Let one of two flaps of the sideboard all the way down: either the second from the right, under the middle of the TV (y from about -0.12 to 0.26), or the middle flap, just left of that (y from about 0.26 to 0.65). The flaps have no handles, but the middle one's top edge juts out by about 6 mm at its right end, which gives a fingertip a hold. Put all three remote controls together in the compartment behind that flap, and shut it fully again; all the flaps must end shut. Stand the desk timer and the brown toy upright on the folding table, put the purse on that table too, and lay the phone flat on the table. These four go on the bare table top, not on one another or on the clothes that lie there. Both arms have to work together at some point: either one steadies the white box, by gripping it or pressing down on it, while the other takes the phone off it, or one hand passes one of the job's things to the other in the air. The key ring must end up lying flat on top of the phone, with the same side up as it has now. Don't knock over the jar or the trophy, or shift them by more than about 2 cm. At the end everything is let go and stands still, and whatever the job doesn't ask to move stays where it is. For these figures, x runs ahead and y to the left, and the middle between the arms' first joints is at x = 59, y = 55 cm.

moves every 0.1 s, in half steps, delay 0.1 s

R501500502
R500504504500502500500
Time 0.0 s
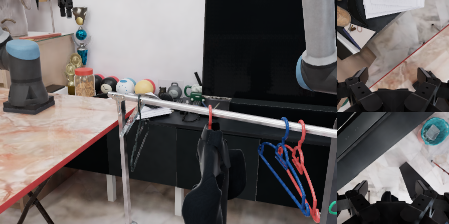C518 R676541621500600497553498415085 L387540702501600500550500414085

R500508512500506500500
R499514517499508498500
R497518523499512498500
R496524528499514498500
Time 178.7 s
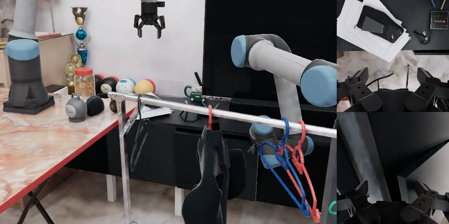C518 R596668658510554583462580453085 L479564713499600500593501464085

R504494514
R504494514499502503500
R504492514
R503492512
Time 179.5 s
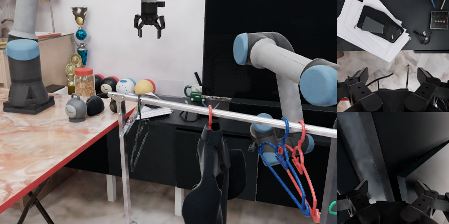C518 R597667661510555583461579453085 L479564713499600500593501464085

R502494511
R502494511
R502494511
R502494511
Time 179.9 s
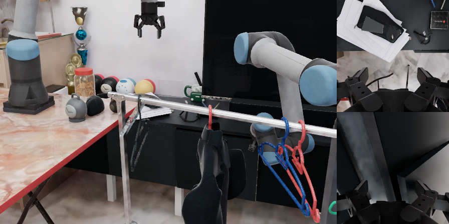C518 R598667662510555583461579452085 L479564713499600500593501464085

R502494511498502501500
R502494511
R502494511
R502494508
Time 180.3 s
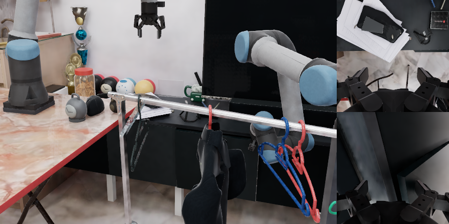C518 R598667663511556582461578452085 L479564713499600500593501464085

R501494506
R500494504
R500494504
R500494504
R499496503
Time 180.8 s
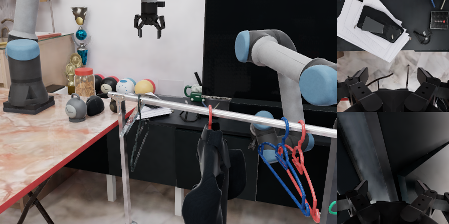C518 R598666663511556582460578452085 L479564713499600500593501464085

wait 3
R501500502
R502500503
R501500506
R501500506
R502500508
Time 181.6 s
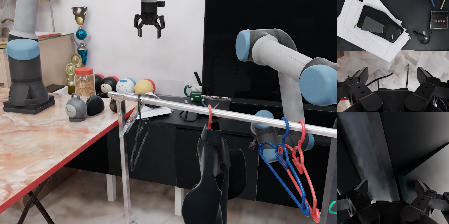C518 R598666664511556582460578452085 L479564713499600500593501464085

R502500508
R502500508
R501500506
R501500506
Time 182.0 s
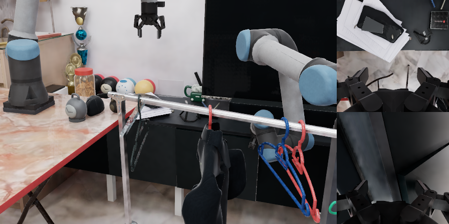C518 R599666665511556582460578452085 L479564713499600500593501464085

R502502508
R502502508
R502502508
R501502506
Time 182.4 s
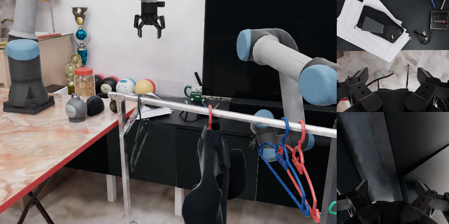C518 R599666666511556582460578452085 L479564713499600500593501464085

R501500506
R503500505
R503500505
R503502505
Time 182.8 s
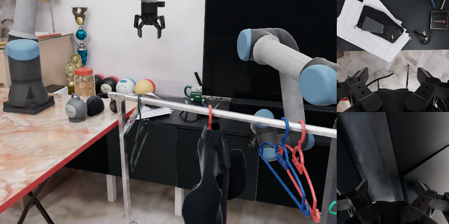C518 R599666667511556582460578452085 L479564713499600500593501464085

R500500500
hold
R499500498
hold
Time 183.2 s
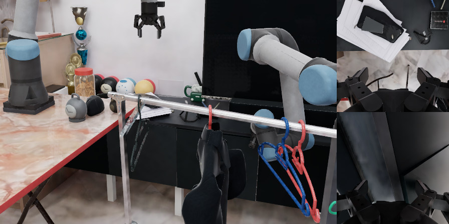C518 R599666667511556582460578452085 L479564713499600500593501464085

R497496490
R492490479
R492490479
R486474466
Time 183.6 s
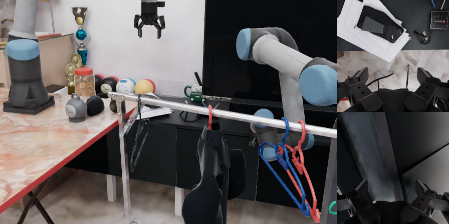C518 R598664664511556582460578452084 L479564713499600500593501464085

R483456452
R478436441
R480430444
R486454466
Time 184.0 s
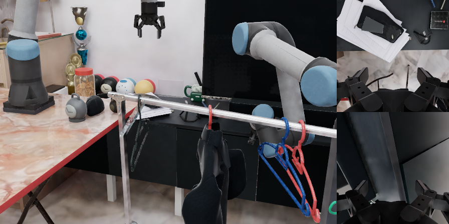C518 R595654656511555582460579452084 L479564713499600500593501464085

R492482484
R498504497
R500504496
R500504496
R500504496
R499504498
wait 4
L498502501
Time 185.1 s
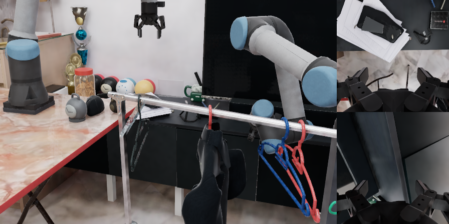C518 R594652654511556582460578452084 L479564713499600500593501464085

L495504508500502500500
L487506517500506500500
L480510529500510500500
L472514538501514502500
L465520547499516503500
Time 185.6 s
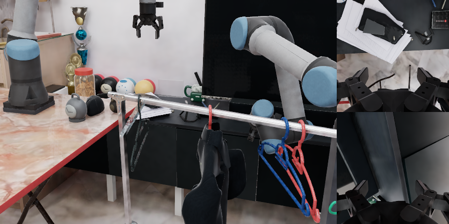C518 R594652654511556582460578452084 L475565717499600500591501459085

L459524555500520504500
L451526562499522503500
L445526567499526503500
L435530570499526503500
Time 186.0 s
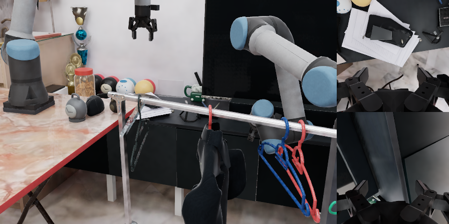C518 R594652654511556582460578452084 L467569728498600500585502447085

L428534574499528505500
L420536577499530505500
L414536578497534507500
L406536576496534505500
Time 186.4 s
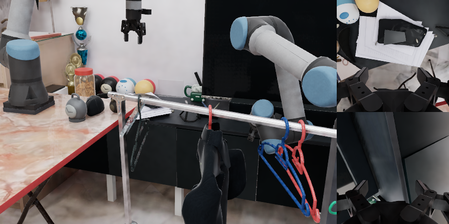C518 R594652654511556582460578452084 L453575742495600500573504431085

L400538575496536505500
L395540573496536505500
L388542570496538505500
L382542567493536504500
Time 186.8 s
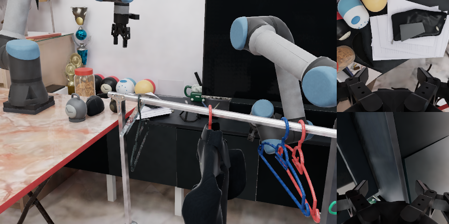C518 R594652654511556582460578452084 L434581755492600499555504416085

L378542560493538504500
L376542557493538504500
L374542551492538502500
L373540545490536503500
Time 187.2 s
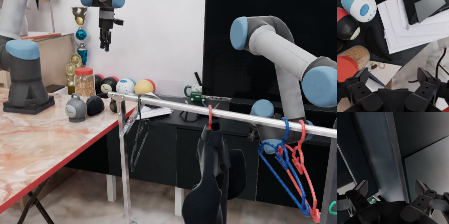C518 R594652654511556582460578452084 L412588766489599497533501406085

L373540538489536502500
L374540532489536502500
L376540527491534501500
L378538518491534501500
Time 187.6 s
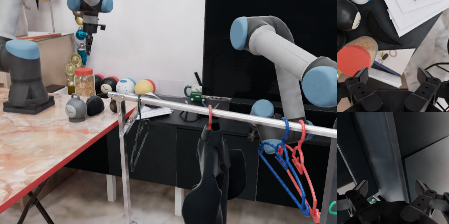C518 R594652654511556582460578452084 L389595772487599493511495401085

L382536513491532501500
L389534509490530499500
L395534505490528499500
L402532501490526499500
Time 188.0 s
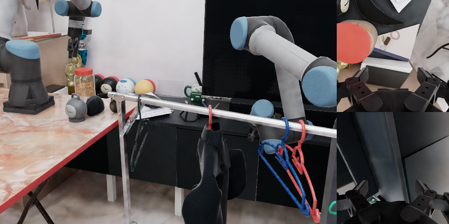C518 R594652654511556582460578452084 L368601774486599491491489401085

L410530499493524500500
L420526495493520500500
L431522495495518499500
L442520493495516499500
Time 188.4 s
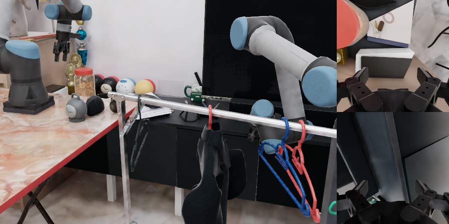C518 R594652654511556582460578452084 L353605774485598488477485404085

L453516496495512499500
L465512496496510500500
L479508496497506499500
L492506498
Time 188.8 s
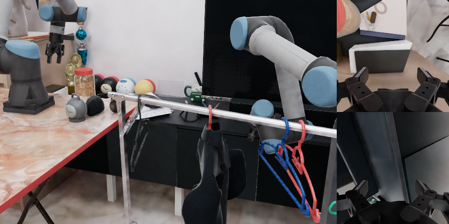C518 R594652654511556582460578452084 L346607773485598487471483406085

L497504499
hold
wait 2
L497516514
L492550545
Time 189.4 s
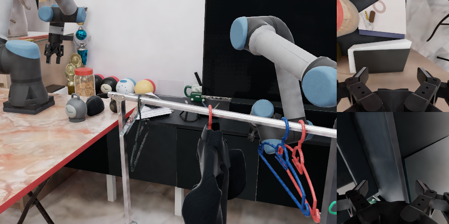C518 R594652654511556582460578452084 L346608773485598487470483406085

L485594579
L479626597
L476630587
L481598561
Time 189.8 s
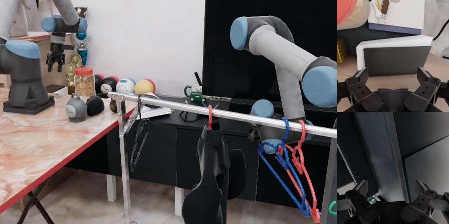C518 R594652654511556582460578452084 L343628789485598487470483406085

L489548528
L498512508
hold
hold
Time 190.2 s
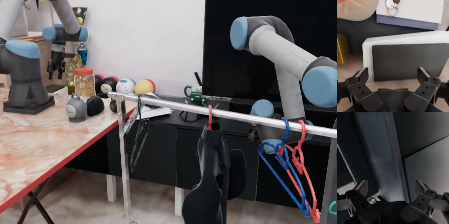C518 R594652654511556582460578452084 L341634792485598487471483406085

hold
L500512500
L500524500
L500534500
L499534498
L499528498
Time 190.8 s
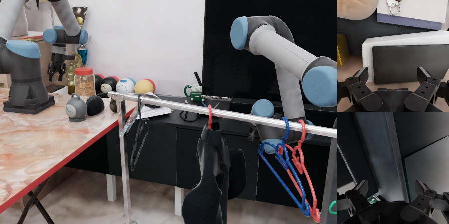C518 R594652654511556582460578452084 L341638792485598487470483406085

L499520498
L499518498
L499514498
L499512498
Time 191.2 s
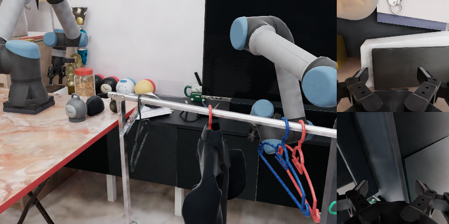C518 R594652654511556582460578452084 L341641792485598487470483406085

L494506487
L492504475
L489502467
L492498475
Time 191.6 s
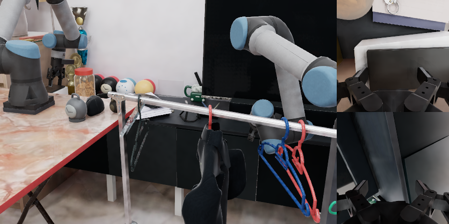C518 R594652654511556582460578452084 L340643789485598487470483406085

L490498476
L489496474
L487496468
L491494473
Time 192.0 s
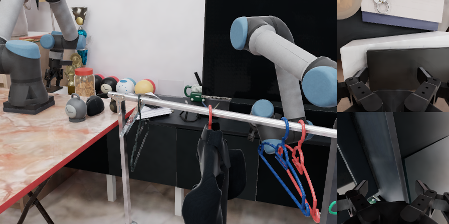C518 R594652654511556582460578452084 L339643784485598487470483406085

L491494473
L489496474
L488496470
L490496476
